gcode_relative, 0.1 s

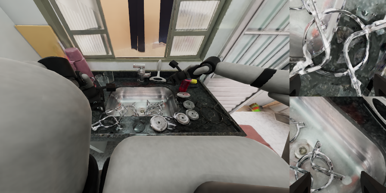R 547 -119 148, 46 54 -71, 76 -66 -1, 53. L 340 285 132, 2 -16 -99, -93 -37 4, 75. Base. Camera 64 58 488, 69 -1 -72, 0 -100 1

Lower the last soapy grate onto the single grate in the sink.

T1 G91 G1 X0.0 Y0.0 Z0.0 A0.0 B0.0 C0.0 S53.5
T2 G91 G1 X0.0 Y0.7 Z-2.7 A0.2 B-0.4 C0.3 S76.7
